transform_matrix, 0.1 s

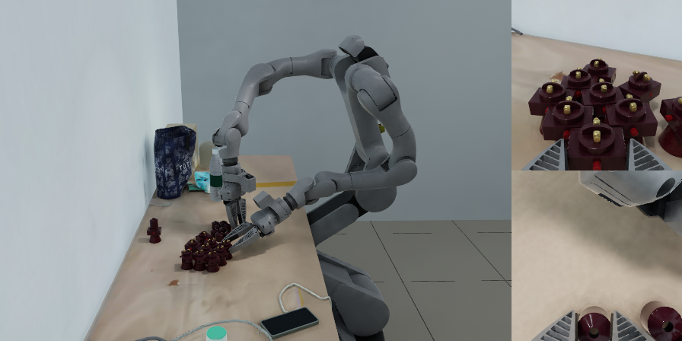R 431 131 29, -10 10 -99, 71 71 0, 27. L 475 292 43, 85 33 -42, 36 -93 1, 50. Camera 552 1782 853, -10 -93 -34, -99 11 0
right matrix: -0.698 0.709 -0.098 0.431 0.702 0.705 0.098 0.131 0.139 -0.001 -0.990 0.029; gripper: 0.027
left matrix: 0.393 0.362 0.845 0.475 0.159 -0.932 0.326 0.292 0.906 0.006 -0.424 0.043; gripper: 0.050

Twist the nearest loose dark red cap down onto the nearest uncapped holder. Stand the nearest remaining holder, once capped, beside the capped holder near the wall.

right matrix: -0.698 0.709 -0.099 0.432 0.702 0.705 0.097 0.131 0.139 -0.002 -0.990 0.029; gripper: 0.012
left matrix: 0.393 0.363 0.845 0.474 0.159 -0.932 0.326 0.291 0.906 0.006 -0.424 0.043; gripper: 0.020
